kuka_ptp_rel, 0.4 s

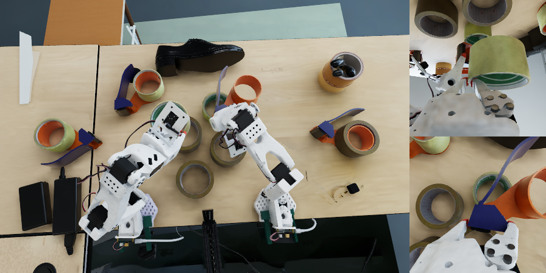R joints -41 4 -30 89 -102, 208 -46 130, 34 19 -92, 40 -92 -5, 53. L joints 41 -37 -4 78 92, 156 58 208, 57 -53 -63, 69 72 3, 3. Camera 6 14 696, 26 -3 -96, -5 -100 2

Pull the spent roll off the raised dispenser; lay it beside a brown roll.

R: PTP_REL {A1 9.84, A2 6.88, A3 -7.47, A4 -0.26, A5 -1.48}
R: GRIP(12.1)
L: PTP_REL {A1 -4.03, A2 -0.83, A3 5.23, A4 -2.79, A5 -0.24}
L: GRIP(0.0)
